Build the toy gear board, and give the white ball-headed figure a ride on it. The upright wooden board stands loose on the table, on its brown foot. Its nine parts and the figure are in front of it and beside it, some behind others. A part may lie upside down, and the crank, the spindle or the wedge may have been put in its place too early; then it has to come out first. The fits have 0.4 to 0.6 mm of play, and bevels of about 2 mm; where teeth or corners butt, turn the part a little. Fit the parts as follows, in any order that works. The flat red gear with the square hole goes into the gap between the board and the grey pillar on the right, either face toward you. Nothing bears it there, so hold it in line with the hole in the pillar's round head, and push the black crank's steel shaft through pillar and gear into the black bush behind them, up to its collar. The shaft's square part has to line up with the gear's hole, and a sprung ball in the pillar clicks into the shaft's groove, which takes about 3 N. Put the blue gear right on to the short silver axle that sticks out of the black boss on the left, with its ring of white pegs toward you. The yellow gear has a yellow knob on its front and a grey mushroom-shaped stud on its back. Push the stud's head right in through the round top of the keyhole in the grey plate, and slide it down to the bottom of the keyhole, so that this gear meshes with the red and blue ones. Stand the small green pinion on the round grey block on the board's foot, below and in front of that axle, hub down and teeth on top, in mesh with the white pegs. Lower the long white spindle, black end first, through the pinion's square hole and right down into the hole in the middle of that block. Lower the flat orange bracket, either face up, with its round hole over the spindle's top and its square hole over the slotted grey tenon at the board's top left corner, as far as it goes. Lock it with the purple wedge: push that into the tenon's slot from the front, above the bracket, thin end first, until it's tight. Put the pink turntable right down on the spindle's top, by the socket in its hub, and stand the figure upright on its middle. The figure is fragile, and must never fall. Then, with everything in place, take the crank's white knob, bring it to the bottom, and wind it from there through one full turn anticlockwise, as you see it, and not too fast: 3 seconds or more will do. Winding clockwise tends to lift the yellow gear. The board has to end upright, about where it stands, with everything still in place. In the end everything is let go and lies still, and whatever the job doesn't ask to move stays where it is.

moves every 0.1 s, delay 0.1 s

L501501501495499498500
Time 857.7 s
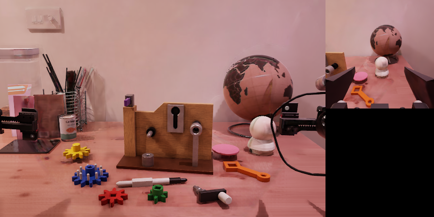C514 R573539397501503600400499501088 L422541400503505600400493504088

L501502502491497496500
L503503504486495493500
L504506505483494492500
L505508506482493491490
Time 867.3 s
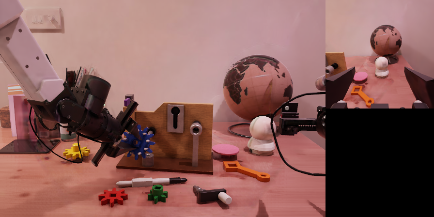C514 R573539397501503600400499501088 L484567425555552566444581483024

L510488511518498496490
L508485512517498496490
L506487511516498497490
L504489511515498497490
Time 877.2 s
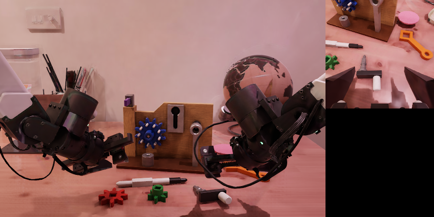C514 R532572395480567571403499474088 L474572404543558569411539523043

R482525501488495499500 L491510481500503514500
R491513501494498500500 L492510482500503514500
R497503501 L493510483501503514500
L493510485501503513500
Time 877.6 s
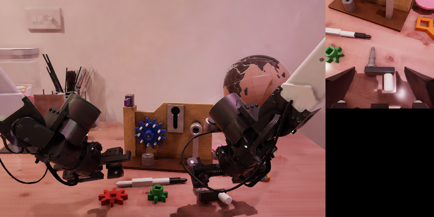C514 R527579395477575561405496469088 L472576397536565567407523528048

L494506491501501509500
L496506495500501508500
L497507496500501508500
L498506497501501507500
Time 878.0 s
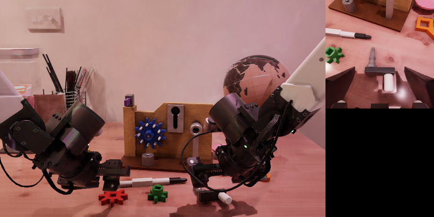C514 R527579396477575562405496469088 L470579392530569566406511531048

L499504499501501505500
L499504500501500505500
L499504499501501505500
L499503499502501505500
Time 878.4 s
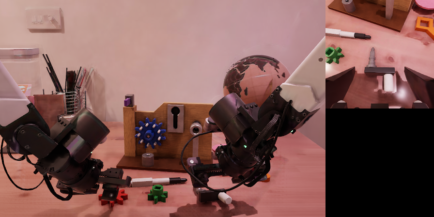C514 R527579396477575561405496470088 L469582391526571565406503533048

L500501500502500503500
L500499502
L500497503
L501496503
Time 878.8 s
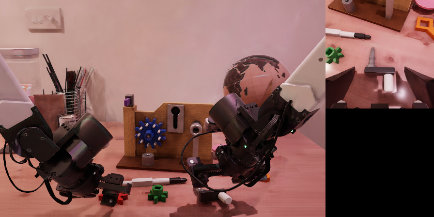C514 R527579396477575561405496470088 L469584390523572565406499535048

L500496503
L500497503
L500498502
L501498501
